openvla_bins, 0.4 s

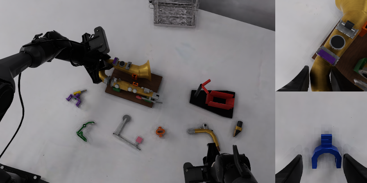R 211 246 838, 3 35 93, -8 -93 35, 51. L -97 -94 927, 58 11 81, 26 91 -32, 28. Camera 899, 0 -34 -94

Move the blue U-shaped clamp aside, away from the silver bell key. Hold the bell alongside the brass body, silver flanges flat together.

116 127 123 132 177 110 135 128 128 128 128 128 128 0
